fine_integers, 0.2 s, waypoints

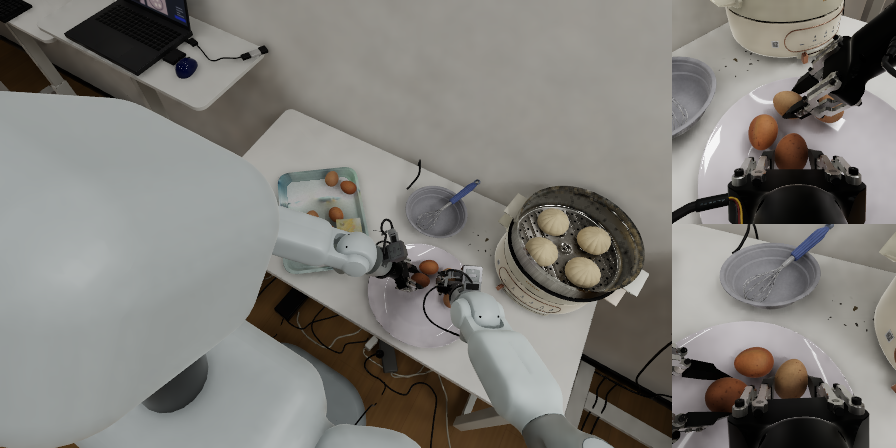R 554 -232 38, 55 26 -79, 43 -90 0, 42. L 505 -167 38, 40 -51 -77, -79 -62 0, 43. Camera 31 -186 1071, 42 26 -87, 53 -85 0
55444,-23164,3781,-27795,-6299,-9492,4151,50495,-16727,3798,24292,-11756,8807,4269

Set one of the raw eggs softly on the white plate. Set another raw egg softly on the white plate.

55367,-22842,2856,-27742,-6330,-9461,3066,50617,-16766,2958,24282,-11763,8821,3274
